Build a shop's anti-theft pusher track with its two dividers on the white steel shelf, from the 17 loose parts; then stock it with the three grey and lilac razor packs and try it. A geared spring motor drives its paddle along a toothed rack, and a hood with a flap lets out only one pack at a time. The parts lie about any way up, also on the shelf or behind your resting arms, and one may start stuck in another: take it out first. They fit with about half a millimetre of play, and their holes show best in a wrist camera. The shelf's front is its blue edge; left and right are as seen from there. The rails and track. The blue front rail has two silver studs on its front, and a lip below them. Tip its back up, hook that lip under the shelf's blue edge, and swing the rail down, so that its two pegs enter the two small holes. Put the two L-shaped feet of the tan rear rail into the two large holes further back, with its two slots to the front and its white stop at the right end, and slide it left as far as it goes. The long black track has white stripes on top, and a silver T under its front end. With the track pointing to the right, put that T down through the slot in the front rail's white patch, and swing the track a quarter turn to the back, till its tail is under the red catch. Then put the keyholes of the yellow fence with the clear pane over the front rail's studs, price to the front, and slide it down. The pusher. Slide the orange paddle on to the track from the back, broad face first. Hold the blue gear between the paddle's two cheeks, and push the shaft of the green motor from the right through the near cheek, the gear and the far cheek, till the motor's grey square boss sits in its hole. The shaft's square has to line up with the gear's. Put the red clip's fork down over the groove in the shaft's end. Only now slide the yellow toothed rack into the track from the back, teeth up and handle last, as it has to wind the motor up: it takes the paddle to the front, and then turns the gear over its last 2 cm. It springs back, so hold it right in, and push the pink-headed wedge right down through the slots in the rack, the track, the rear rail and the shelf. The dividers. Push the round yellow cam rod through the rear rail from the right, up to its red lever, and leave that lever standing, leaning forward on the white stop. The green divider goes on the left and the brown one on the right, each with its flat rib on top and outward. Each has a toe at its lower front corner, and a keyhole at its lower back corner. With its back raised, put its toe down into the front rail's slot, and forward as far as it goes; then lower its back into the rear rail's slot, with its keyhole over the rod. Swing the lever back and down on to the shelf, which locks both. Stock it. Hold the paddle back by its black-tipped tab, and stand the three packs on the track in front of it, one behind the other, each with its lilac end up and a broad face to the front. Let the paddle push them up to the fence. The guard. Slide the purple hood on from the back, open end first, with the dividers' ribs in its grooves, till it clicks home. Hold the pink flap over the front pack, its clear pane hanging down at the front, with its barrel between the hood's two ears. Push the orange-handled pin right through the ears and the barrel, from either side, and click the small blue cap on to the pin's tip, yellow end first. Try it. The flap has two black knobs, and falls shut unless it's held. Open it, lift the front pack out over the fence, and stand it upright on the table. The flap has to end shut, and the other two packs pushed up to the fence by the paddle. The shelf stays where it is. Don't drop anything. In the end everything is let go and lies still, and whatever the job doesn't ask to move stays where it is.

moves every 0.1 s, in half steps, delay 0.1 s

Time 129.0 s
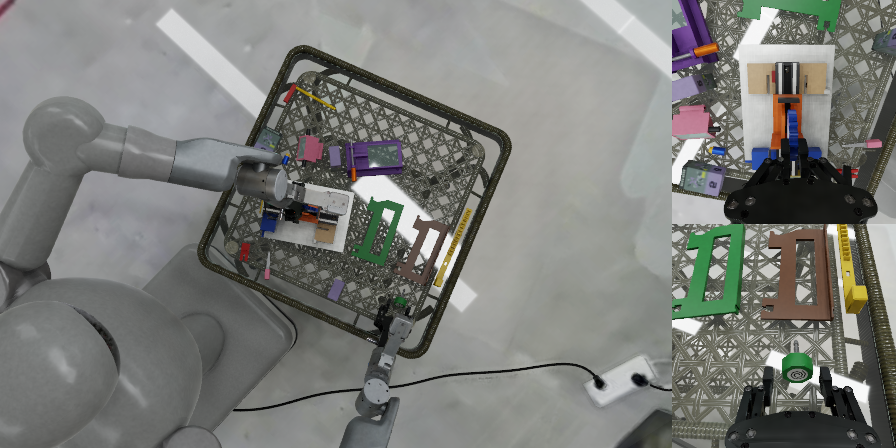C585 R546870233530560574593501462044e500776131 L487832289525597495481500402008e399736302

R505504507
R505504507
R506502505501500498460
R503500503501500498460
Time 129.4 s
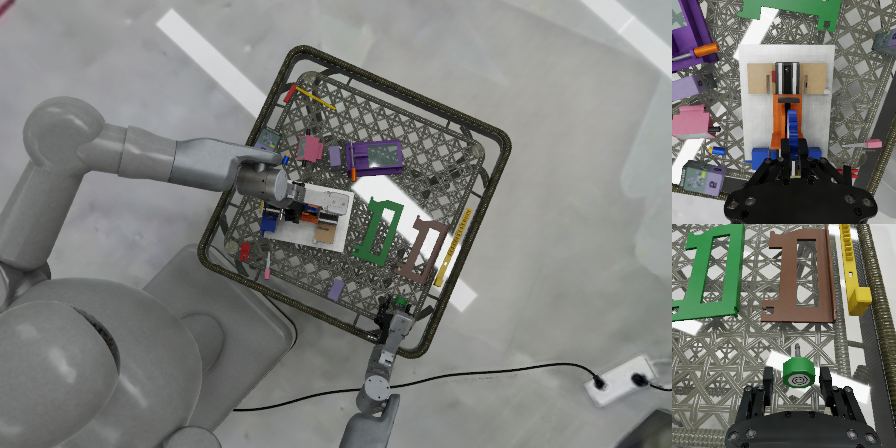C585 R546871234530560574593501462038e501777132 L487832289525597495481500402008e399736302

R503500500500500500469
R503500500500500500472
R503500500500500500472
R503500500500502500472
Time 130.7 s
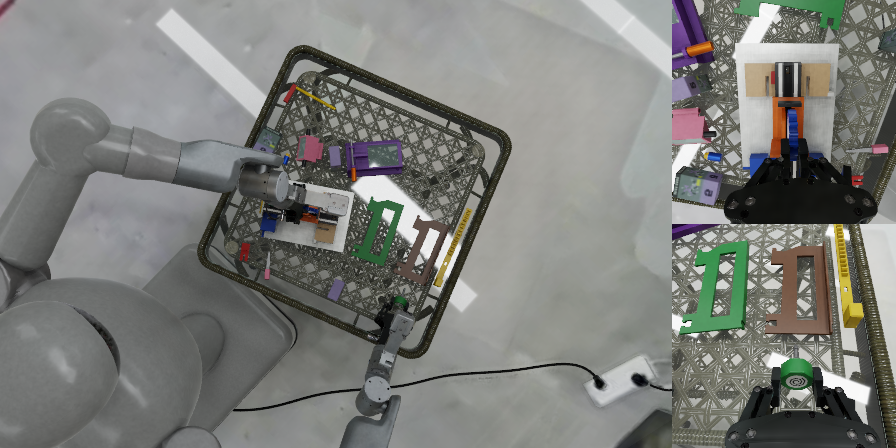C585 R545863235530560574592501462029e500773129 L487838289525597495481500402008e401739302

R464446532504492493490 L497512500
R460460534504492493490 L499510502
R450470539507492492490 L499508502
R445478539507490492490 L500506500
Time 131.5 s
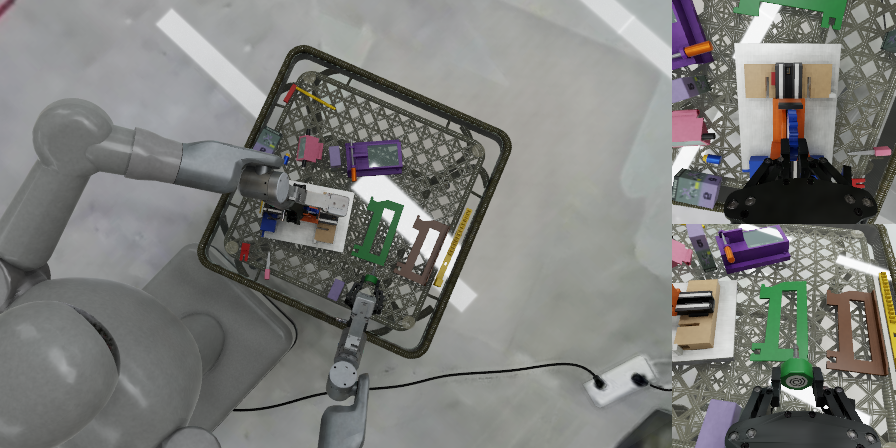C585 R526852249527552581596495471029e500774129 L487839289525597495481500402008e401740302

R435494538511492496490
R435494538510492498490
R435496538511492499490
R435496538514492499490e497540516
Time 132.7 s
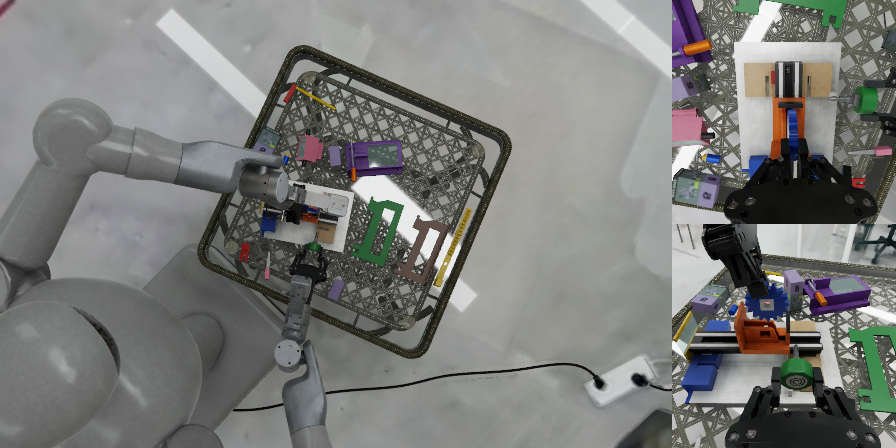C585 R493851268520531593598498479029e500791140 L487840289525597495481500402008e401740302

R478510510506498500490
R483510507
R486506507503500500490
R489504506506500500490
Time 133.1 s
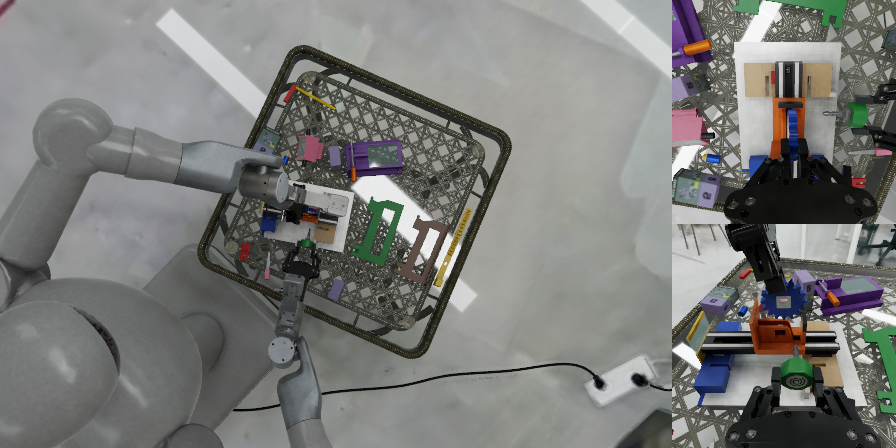C585 R489853270519528594598500480029e499794143 L487840289525597495481500402008e401740302

R488506505
R488506505
R490504505503498500490
R496502505
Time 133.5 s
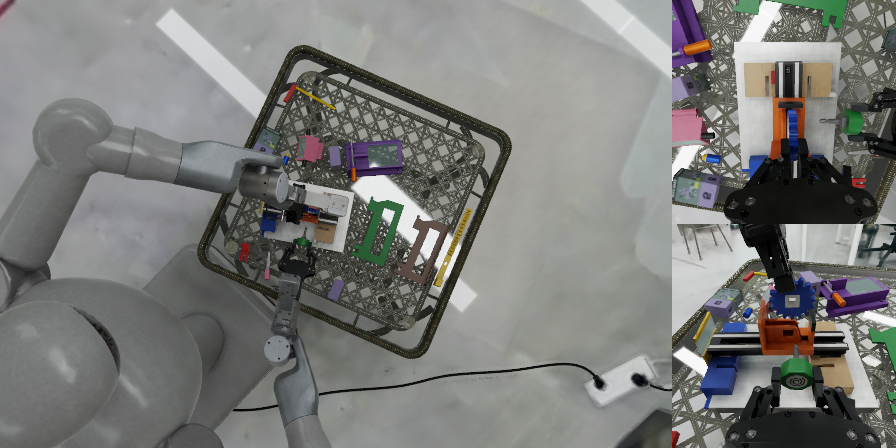C585 R486854271519527594598501480029e499796144 L487840289525597495481500402008e401740302

hold
hold
hold
hold
L497502500
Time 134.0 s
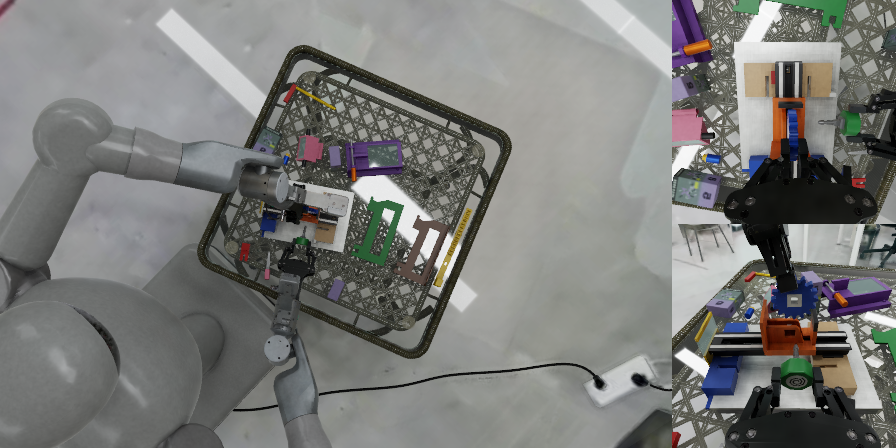C585 R486854272519526595598501480029e498797144 L487840289525597495481500402008e401740302

L493504502500502500493
L492504503
L494504500
L498506499
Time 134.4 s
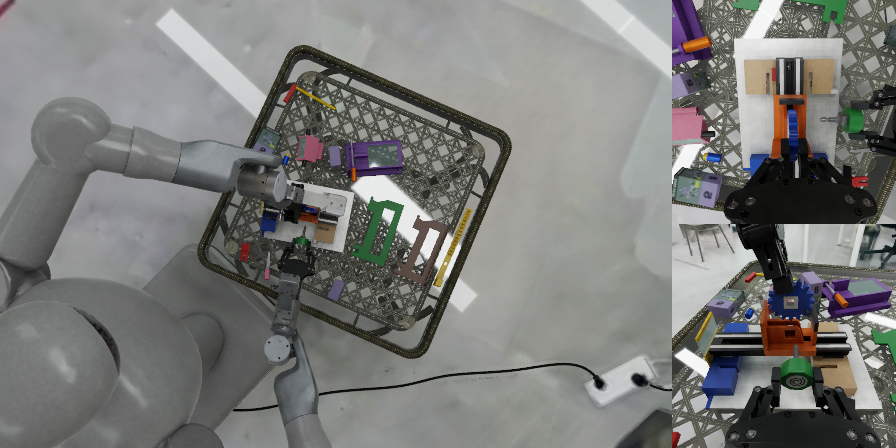C585 R486854272519526595598501480029e498797144 L486841290525597495480500402008e400741303

L500506500
L500508500
L500506500
L500508500
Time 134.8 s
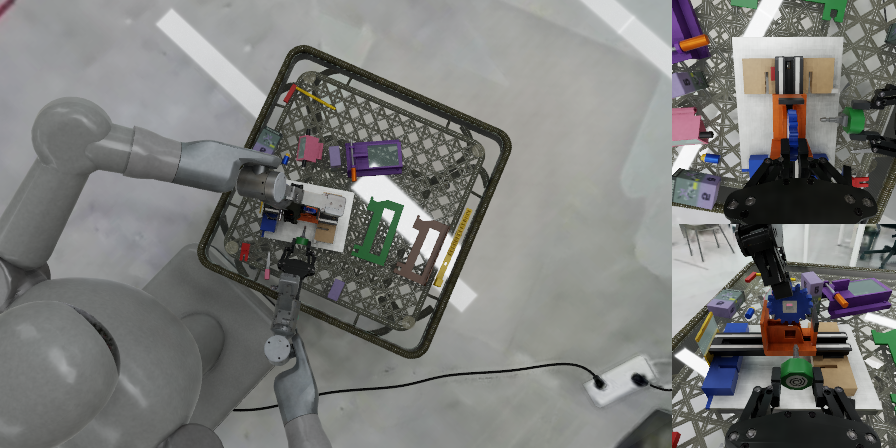C585 R486854272519526595598501480029e498797144 L485842289525597495480500402008e400741303

L502510501
L502516501
L501518498
L501520498e502524507
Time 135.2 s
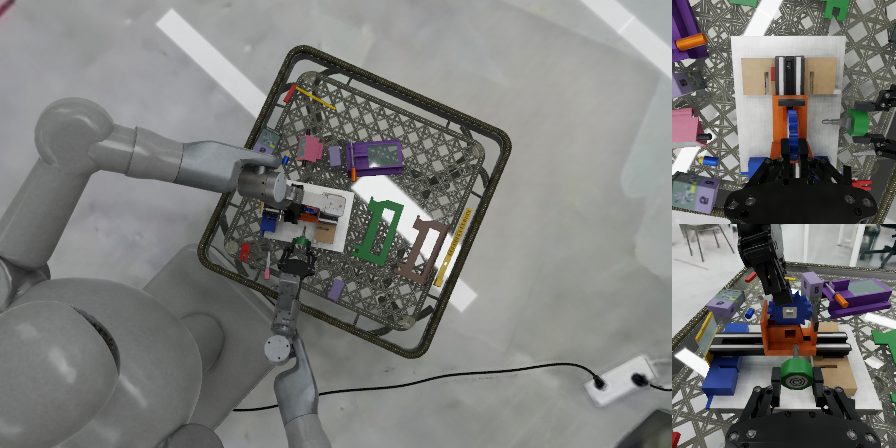C585 R486854272519526595598501480029e498797144 L485845290525597495480500402008e401743303

L501520498e501524508
L501512498
L501508498
L503508500
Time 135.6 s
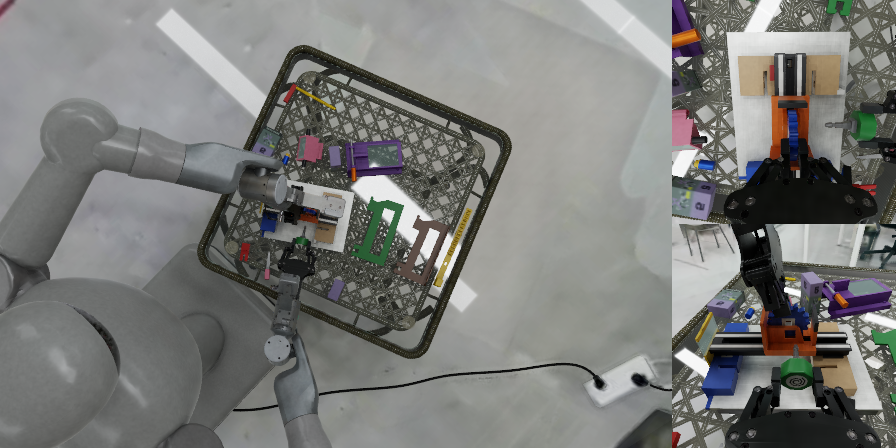C585 R486854272519526595598501480029e498797144 L485848289525597495480500402008e401746304

L503510500
L503512500
L501514498
L501512498
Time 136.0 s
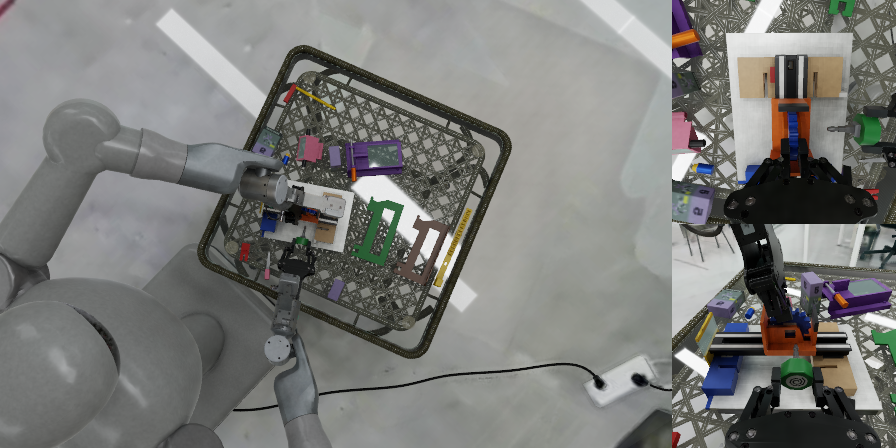C585 R486854272519526595598501480029e498797144 L486850289525597495480500402008e401747304

L500506500
hold
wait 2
R498504509
R497508516
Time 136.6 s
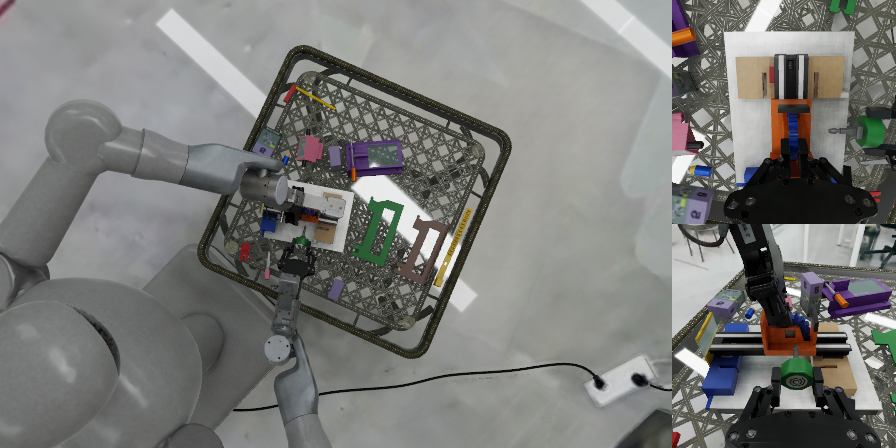C585 R486854272519526595598501481029e498797145 L486851290525597495480500402008e401748304

R498508517497498500490
R500508516
R501506514
R502504513
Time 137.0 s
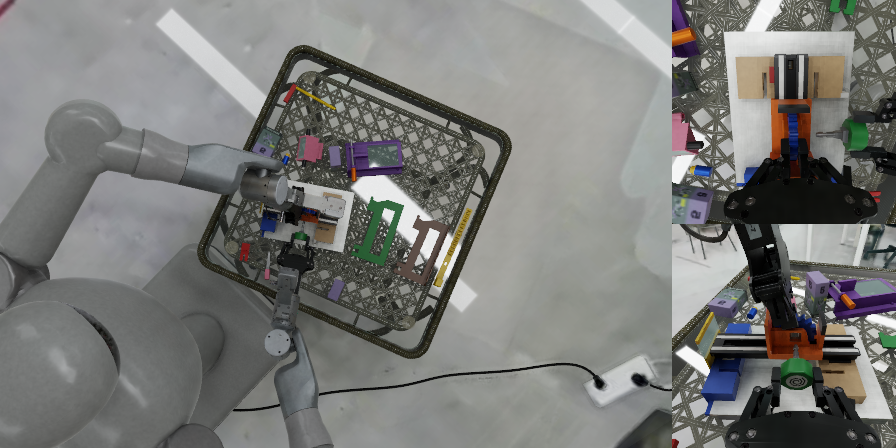C585 R485856275517526595598500482029e498798147 L486851290525597495480500402008e401748304

R505502512
R505500510
R503500505
R503502503
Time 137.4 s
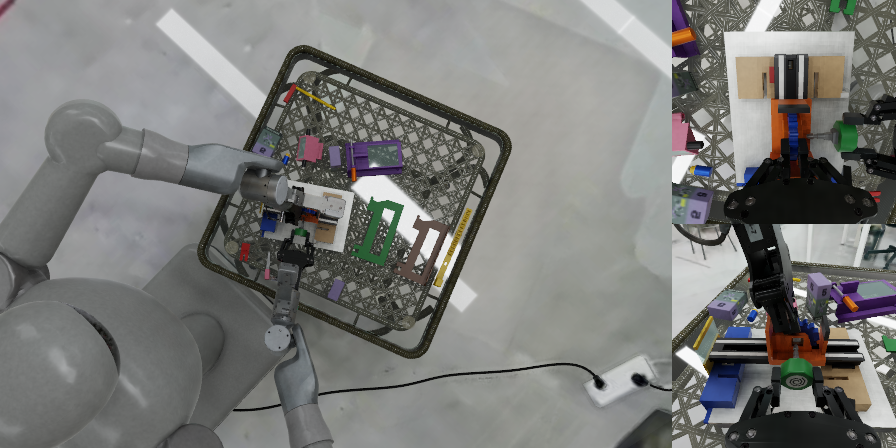C585 R485856277517526595598500482029e498799149 L486851290525597495480500402008e401748304

hold
hold
hold
hold
hold
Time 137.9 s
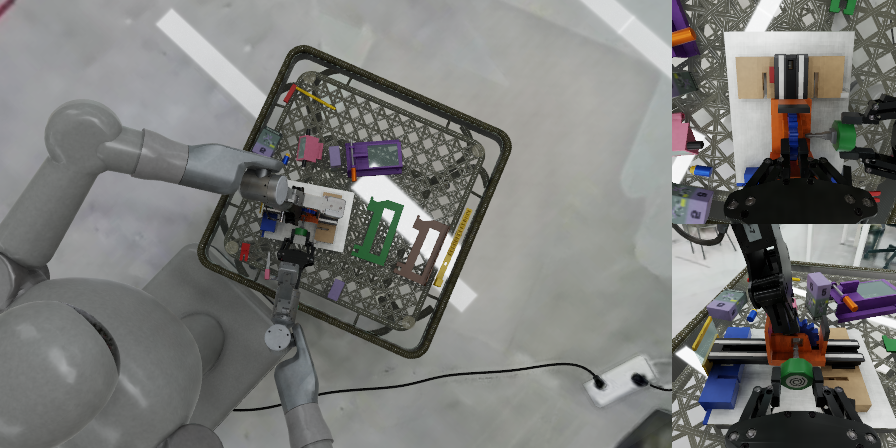C585 R486856277518527595598500482029e498799149 L486851290525597495480500402008e401748304

hold
hold
R502500504
R503500508
R503498508
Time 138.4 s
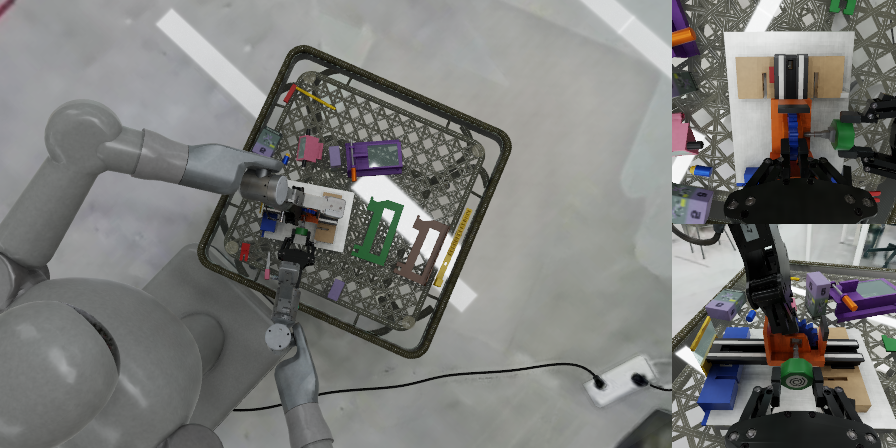C585 R486856278518527595598501481029e498800150 L486851290525597495480500402008e402748304

R502498507
R502500507
R502500507
R502500507
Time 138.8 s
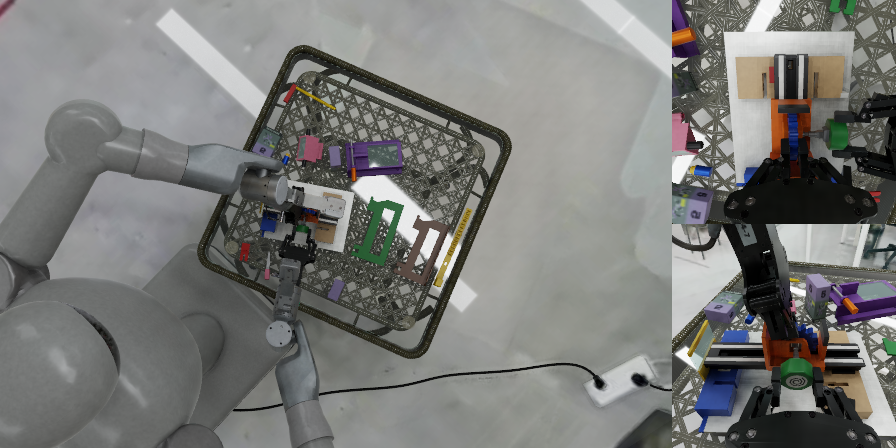C585 R486856280518527595598501481029e498800151 L486851290525597495480500402008e402748304

R500500506
R502500507
R502500507
R501500508
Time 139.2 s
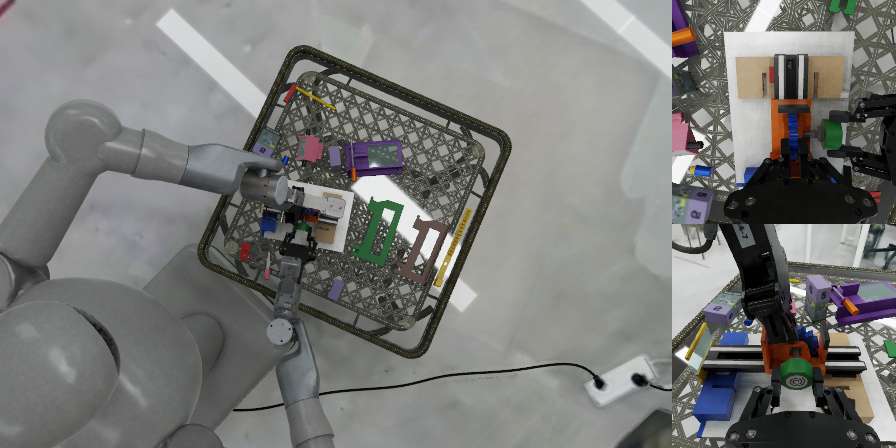C585 R487856281518527595598501481029e498800151 L486851290525597495480500402008e402748304

R502500510
R502500510
R503498508
R502500507
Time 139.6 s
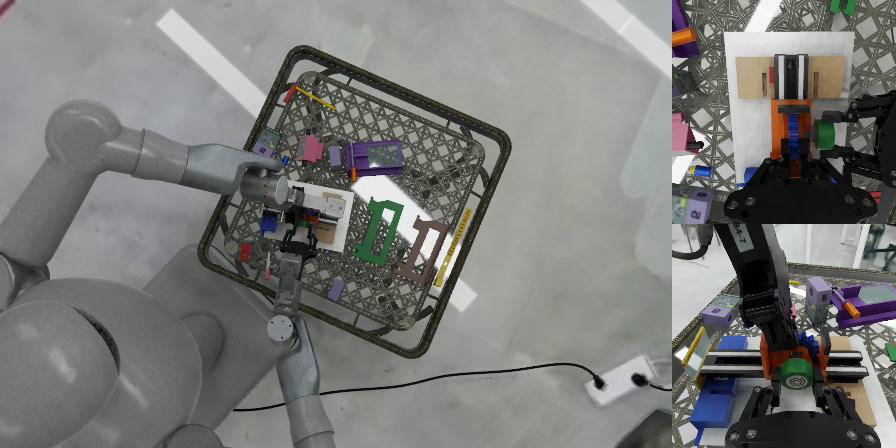C585 R487856283518527595598501481029e498801153 L486851290525597495480500402008e402748304

R501500508
R501500508
R502498510
R503500508
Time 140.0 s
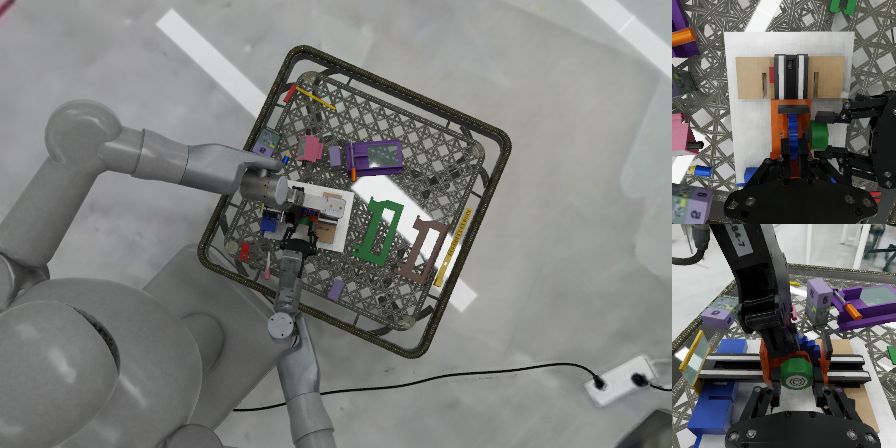C585 R487856284518527595598501481029e498801154 L486851290525597495480500402008e402748304

R503500508
R502500507
R503498508
R502498507
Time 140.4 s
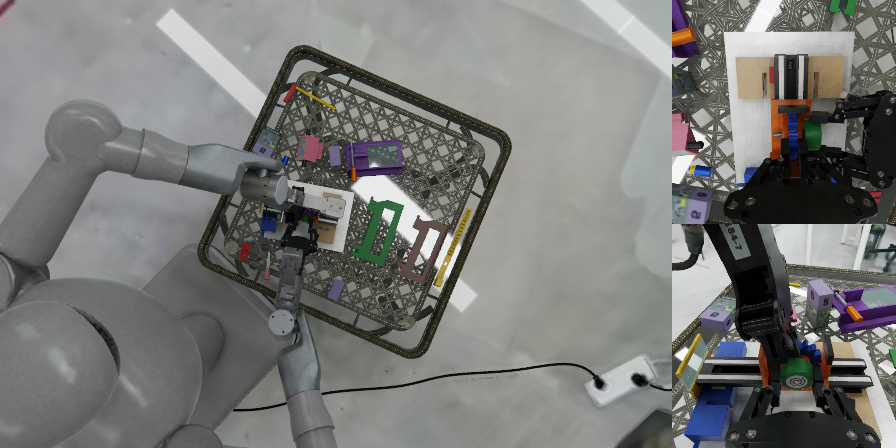C585 R487856286518527595598501482029e498802155 L486851290525597495480500402008e402748304

hold
hold
hold
L501500498502500501514
L501500498502500501505
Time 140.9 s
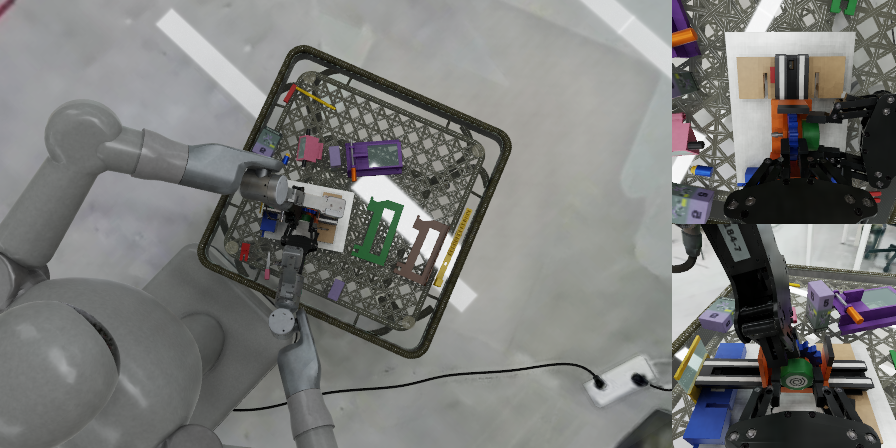C585 R488856286518527595598501482029e498802156 L486851290525597496480501402009e402748304

hold
hold
hold
hold
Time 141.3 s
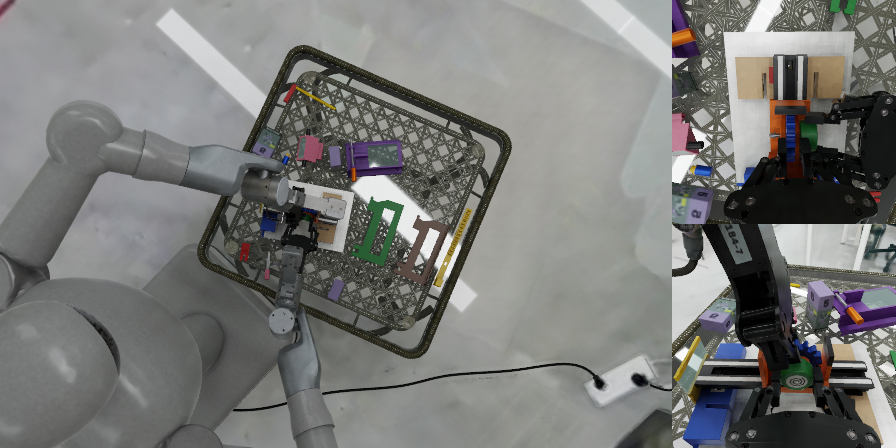C585 R488856286518527595598501482029e498802156 L486851289525597496480501402013e402748304

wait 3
L497488500
L493478502
L489454504
L486438504
L493454505
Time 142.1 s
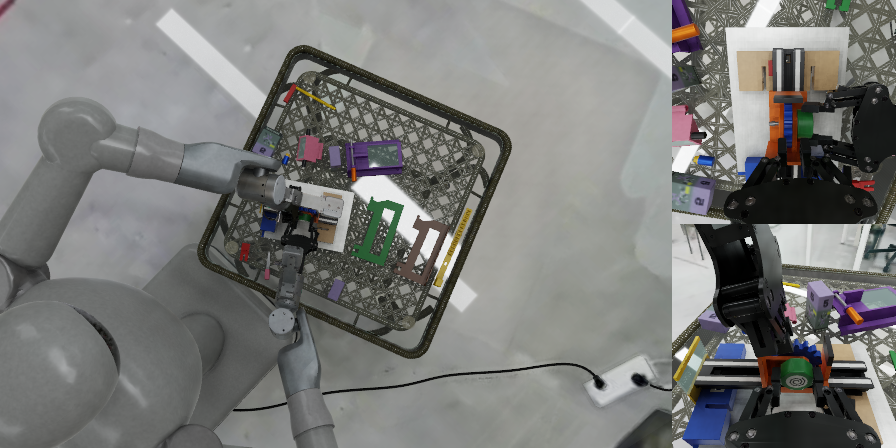C585 R488856286518527595598501481029e498802156 L483844290524597496480500402013e400744304

L500482503
hold
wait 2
R500500500500500500514
R500500500500500500508
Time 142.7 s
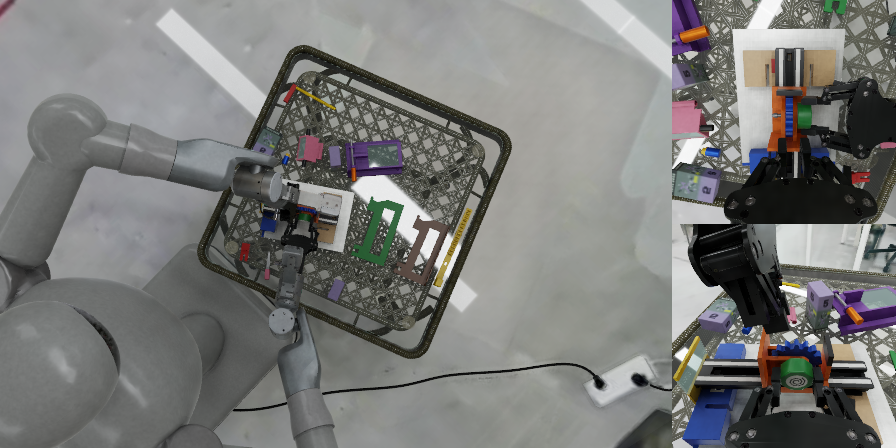C585 R488856286518527595598501481029e498802156 L483841290525597496480501402013e398742305

R500500500500500500506
hold
hold
hold
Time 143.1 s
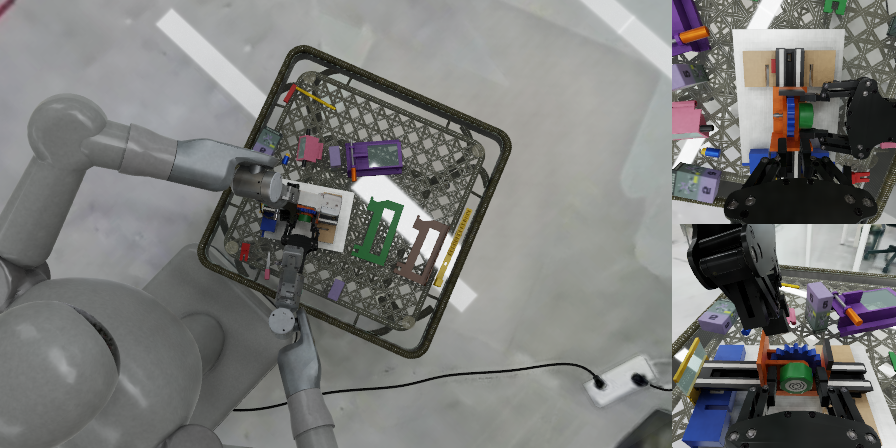C585 R488856286518527595598501481037e498802156 L483841290525597496480501402013e397741305

L487480491500516500521
L472462483500530500521
R498500487 L468468482500534497514
R494496476 L469488481500536497500
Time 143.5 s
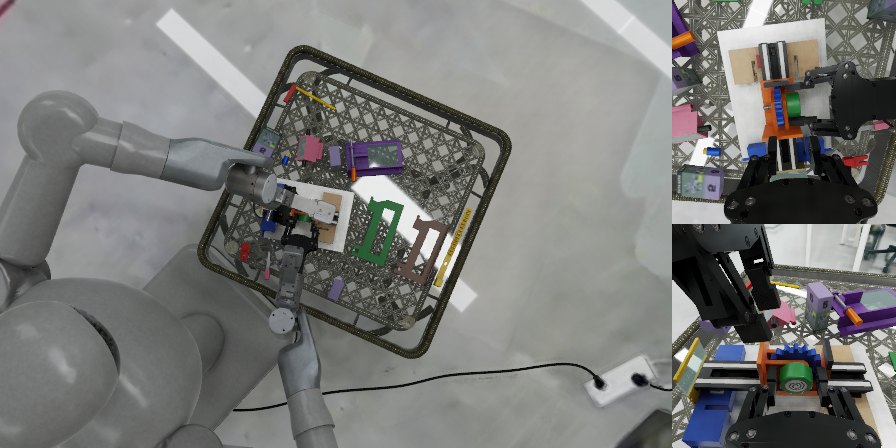C585 R488855286518527595598501481037e498801154 L479836287524597491463501407032e395738306

R491490452 L465506480500538500500
R487484438 L466510481499538502500
R504476435494494500500 L469510484499532502500
R516466439491488498500 L472510486502528501500e489506509
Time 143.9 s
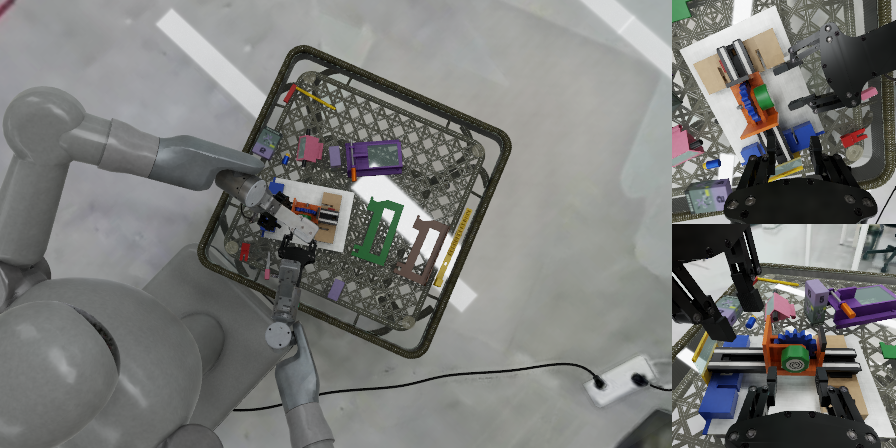C585 R486852276515528595599501484037e499796146 L473838282521597485440500420032e392736306

R529462448493488496500 L476510487502524501500e488510511
R533464450491484498500 L477514480497524500500
R537466445489482498500 L477516480497526500500
R543466447490484496500 L475516486499524502500
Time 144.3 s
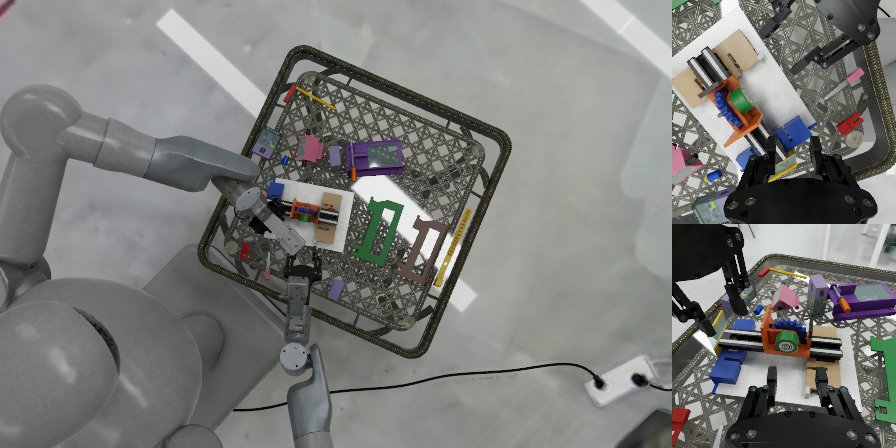C585 R490846266506533594600500494037e501785136 L469840280519597482427501431032e390736308

R540466448493484496500 L476514487502524501500
R542466446490482496500 L475516486502526501500e494514510
R542468449490484496500 L476516485500526500500e492520512
R545466449491484495500 L477518480497524500500
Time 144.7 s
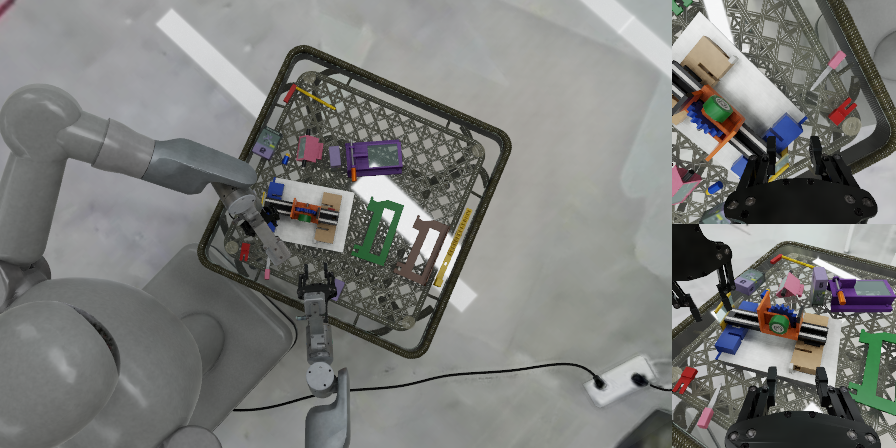C585 R496840256493540591600499508037e499772127 L464843277515597480416501446032e390737308

R546470444490482496500 L476518482499526502500
R548470449490484496500 L475520483499526502500
R548470449490484496500 L475522483499526502500e499520507
R546470447490482496500 L472524483500526503500e498524509
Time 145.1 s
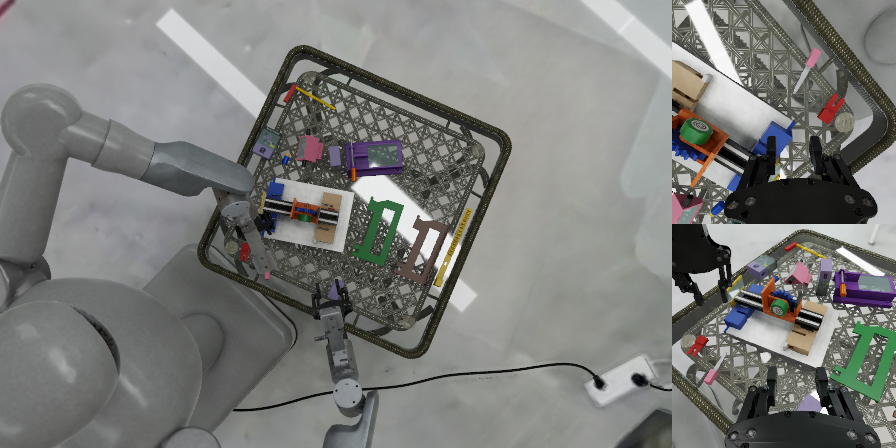C585 R503834244479547586597499524037e495765121 L459846274510597477406501465032e390739309

R548472451490484496500 L477522480499524502500
R532482472494492498500 L474524478497530500500
R516494490 L467532477499536502500
R503500497 L462538477500538503500
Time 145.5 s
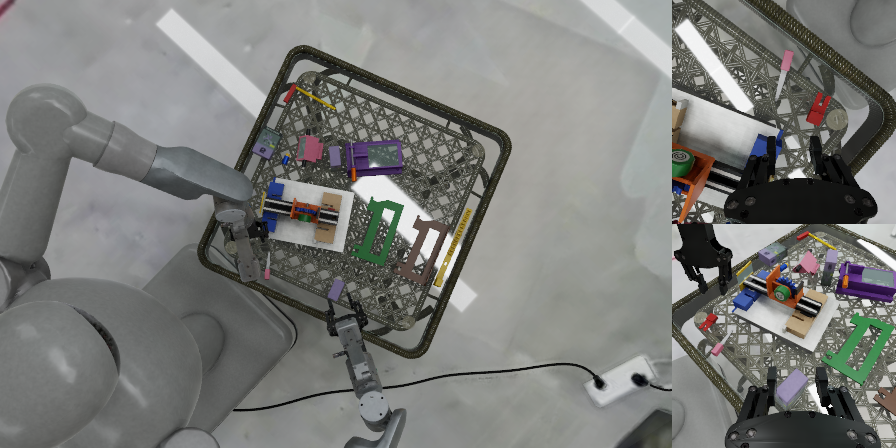C585 R509830238473551582595499531037e494762119 L455851270505597474401502486032e390743310

L464538477500534503500e505534507
R503500497 L475528483500522503500e498536511
R503500497 L483524483496514502500
L488522489497512500500
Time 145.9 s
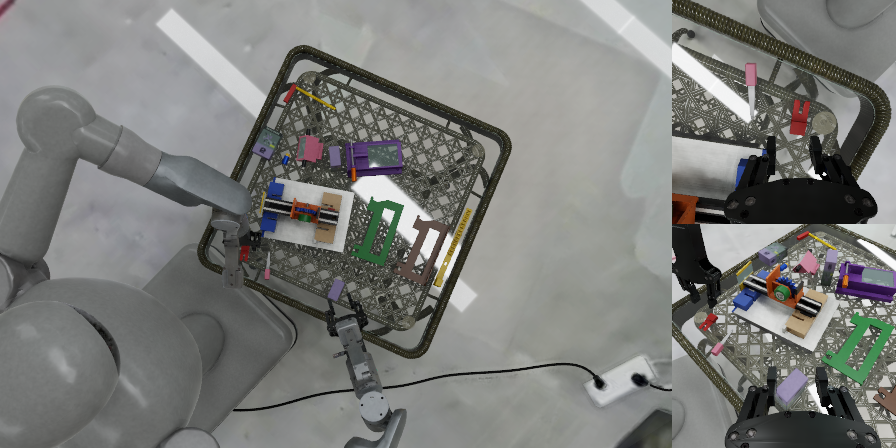C585 R509830238474551582595499531037e494762119 L450856267500597475400501504032e391746310

L488522492499510502500
L491520495500510500500
L493518496500508500500e499524504
L491516495500506503500e498526506
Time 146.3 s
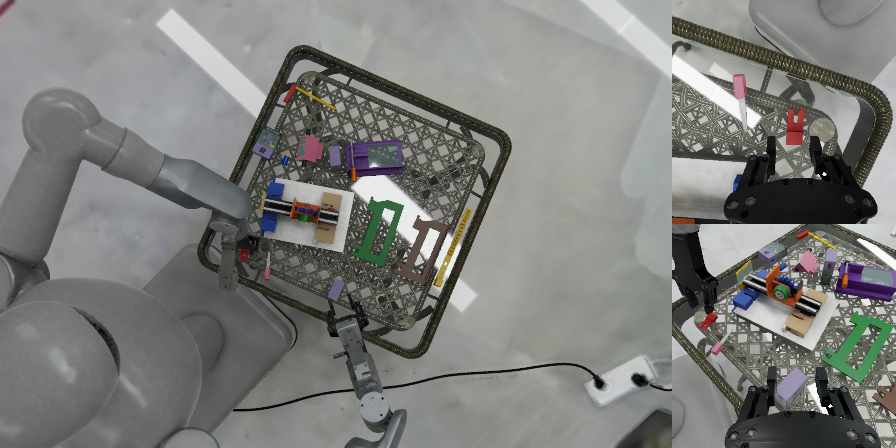C585 R509830237474551582595499531037e494762119 L448860266498597474401501512032e392749311

L492516493499506502500
L494516495500508500500
L494512498
L496506499
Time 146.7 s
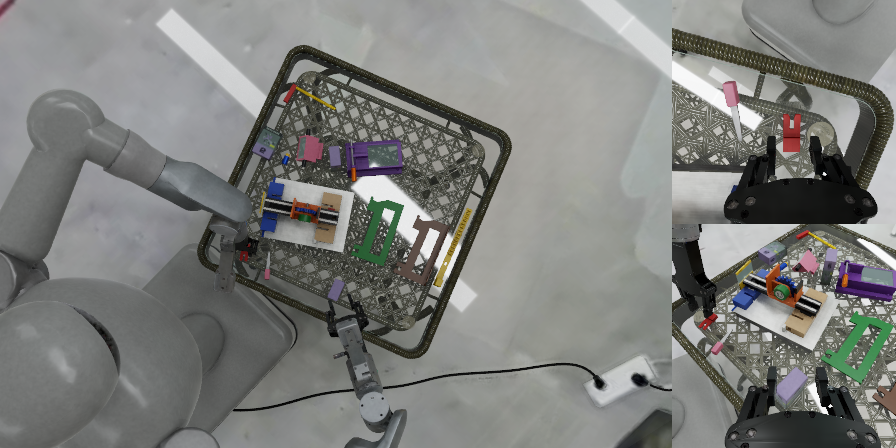C585 R509830237474551582595499531037e494762119 L447863265496597474401501516032e392752311

hold
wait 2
L498518496499500502500
L499530492496502502500
L498526493
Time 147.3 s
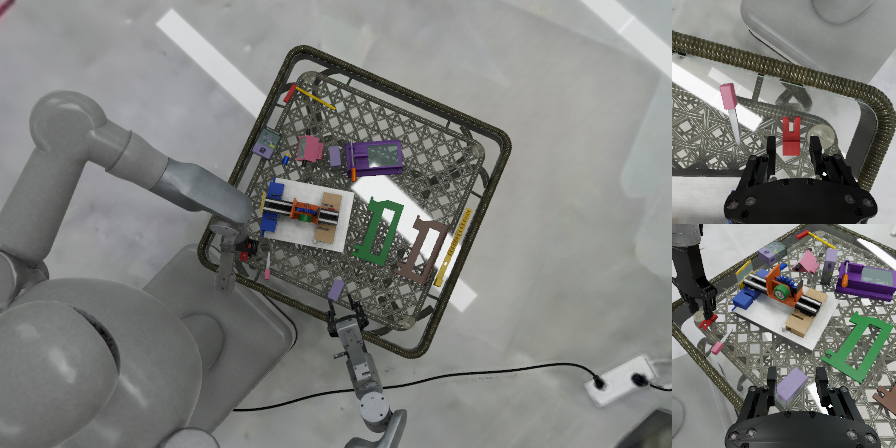C585 R509830237474551582595499531037e494762119 L447866264496596473401500517032e393754311

L500520494
L500518494e497528503
L498516496e493528505
L498514493
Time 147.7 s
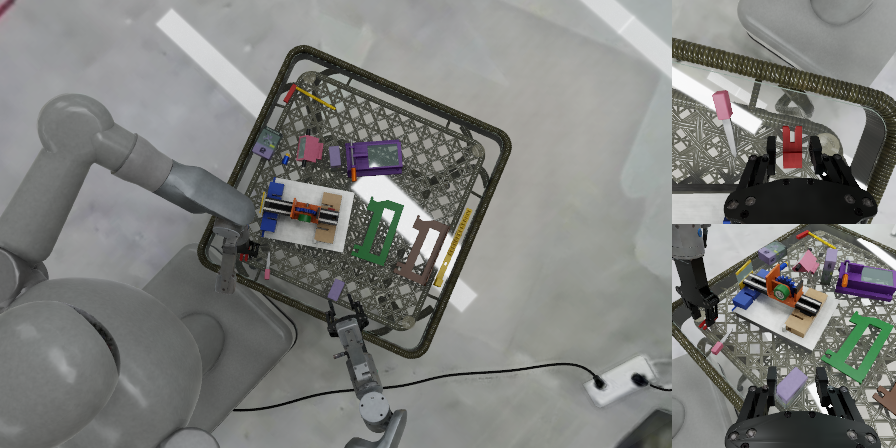C585 R509830237474551582595499531037e494762119 L446869263495596473402500517032e394758311

L500514497
L500514497
L500510497
L500510497
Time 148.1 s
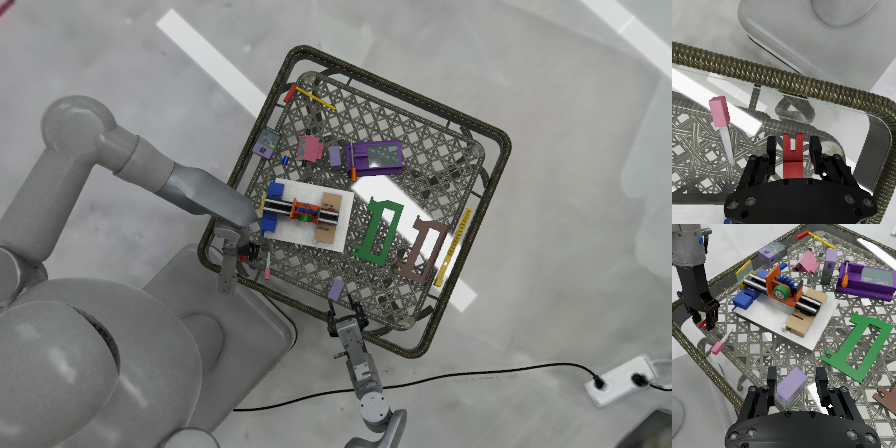C585 R509830237474551582595499531037e494762119 L446871262495596472401500517032e394761311

L501510498
L498506499500500500468
L499502502500500500468e495510503
L499502502500500500479e495510503
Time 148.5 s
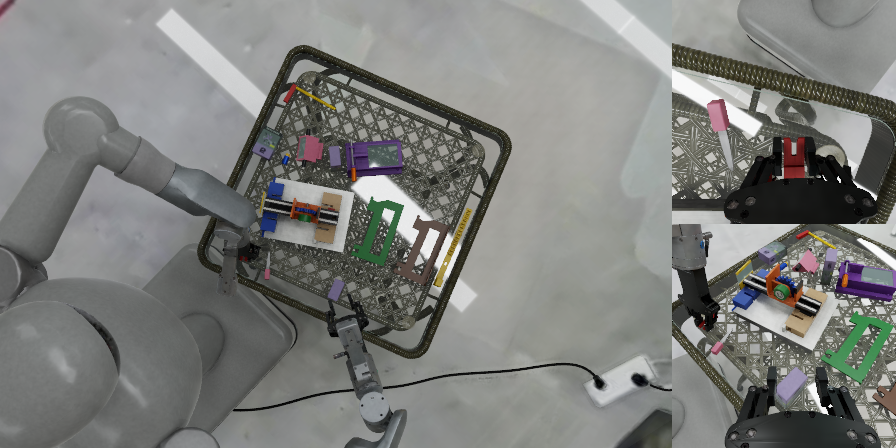C585 R509830237474551582595499531037e494762119 L447873262496596473402500517020e394761311

L498502499499498502482
L498502499499498502482
L498500499500500500482
hold
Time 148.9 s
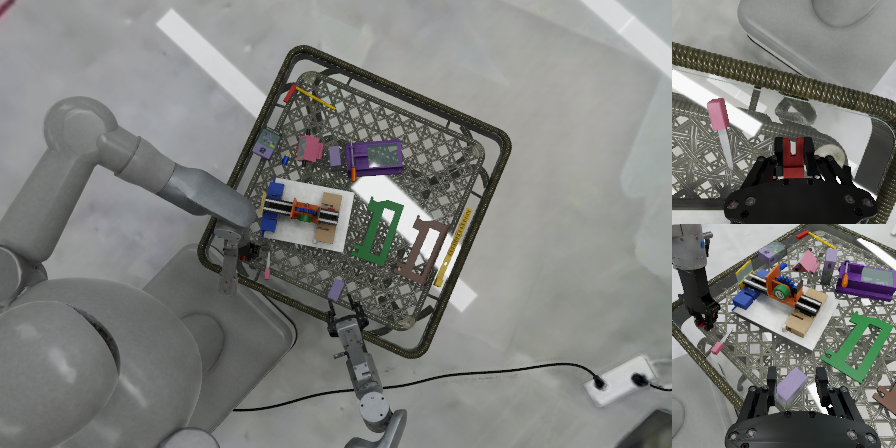C585 R509830237474551582595499531037e494762119 L447873262495596472401500517019e393762311

hold
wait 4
L503472503497496500490
L505442504496492502490
L509448508497494500490
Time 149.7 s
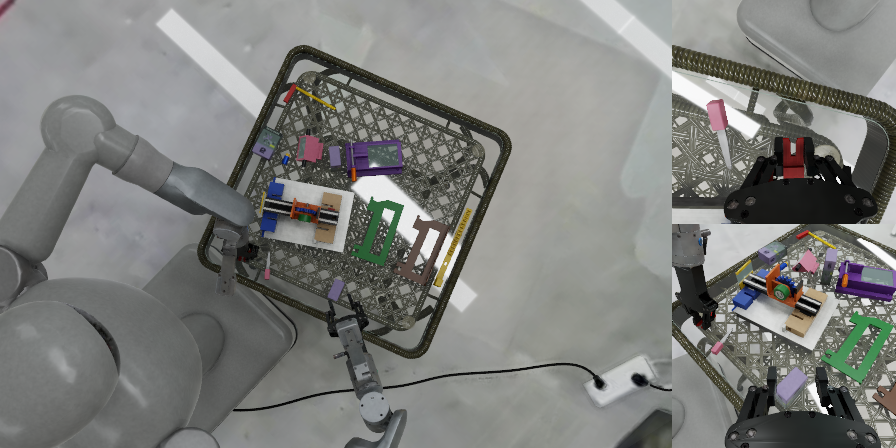C585 R509830237474551582595499531037e494762119 L446868262495595470401499514019e392761312

L515460513490486502490
L520462517482474505490
L527462526480468504490
L524468524480468504490
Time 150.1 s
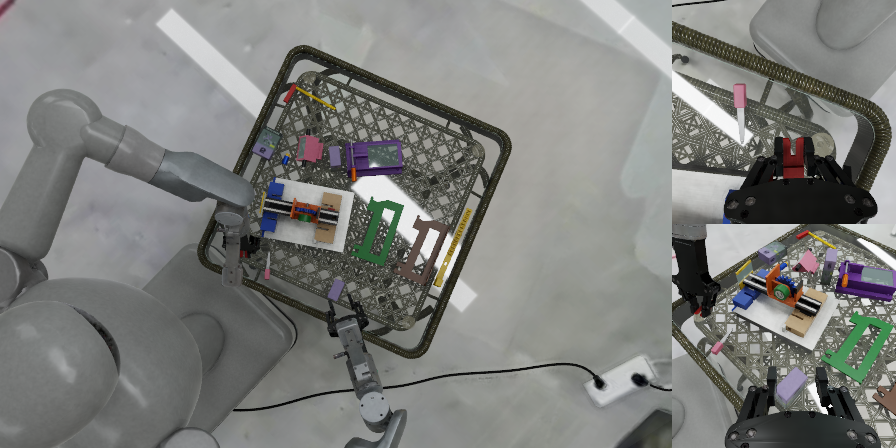C585 R509830237474551582595499531037e494762119 L449860265498592460400497499019e387759314

L523472523479468506490
L523474523478468507490
L523476523478470507490
L523476523478470507490
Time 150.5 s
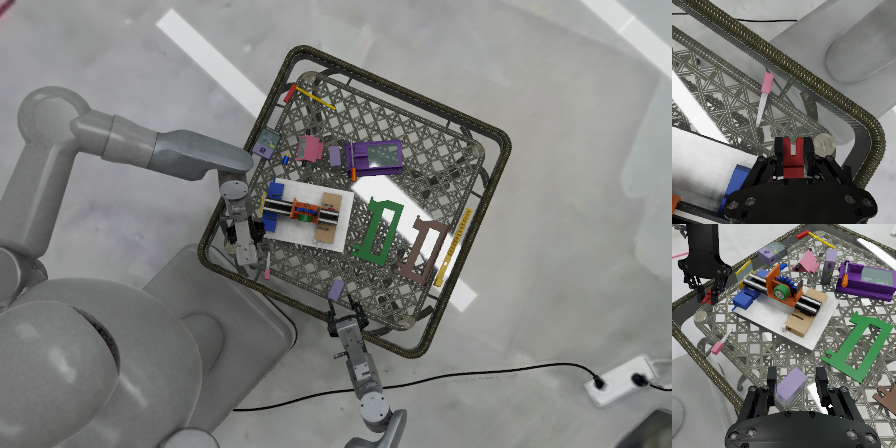C585 R509830237474551582595499531037e493762119 L454854269504584446403490478019e382762316

R492494509506502484500 L523476523478470507490
R484488515511502470500 L524478524479470508490
R467492519514500469500 L523478523479470508490
R466498524514502469500 L523478523476470509490
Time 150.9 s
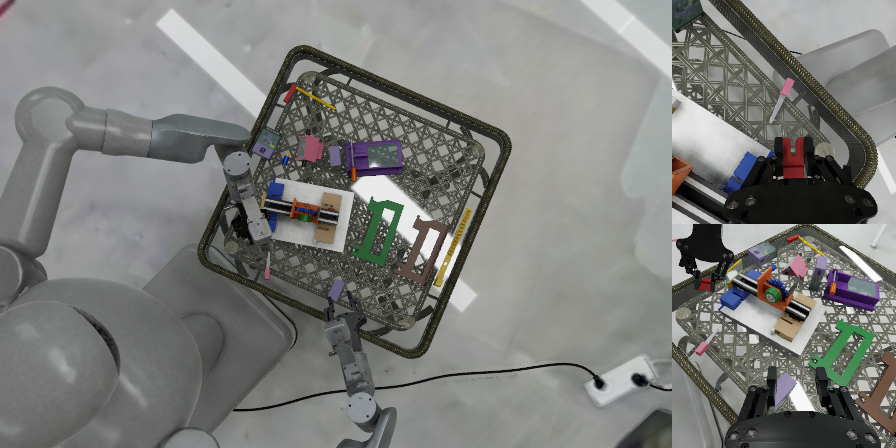C585 R509828240483550585594483529037e492761117 L458850272511576436409481462019e380765317

R464502527514502469500 L523480523476470509490
R464502527514500469500 L523482523476470509490
R465506528514500469500 L521480521475472507490
R462506531514500469500 L521480524475472507490
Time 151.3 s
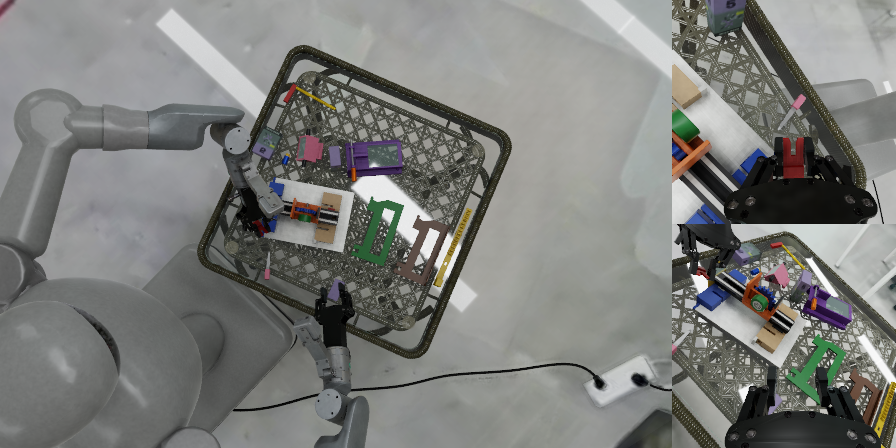C585 R504828246499543590585453523037e492761118 L463845277522564426422466447019e377769317

R461506532512502471500 L523480523476472509490
R461506532512502471500 L523482523476472509490
R458506533512500471500 L523482523475472507490
R460508534512500471500 L521482524475472507490
